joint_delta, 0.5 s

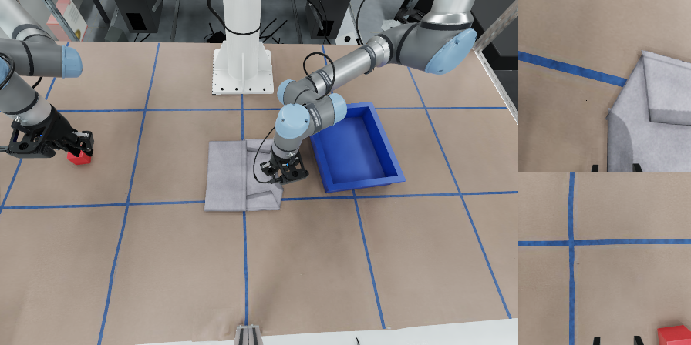R joints 59 -83 111 -90 126 42, 483 -479 165, 0 0 -100, -1 -100 0, 34. L joints -37 -136 -78 -96 -114 -78, 516 113 40, 0 0 -100, 24 -97 0, 34. Camera 855 -11 803, -41 7 -91, 6 100 5

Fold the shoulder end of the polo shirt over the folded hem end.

R499500499500500500501 L505496533469503496466
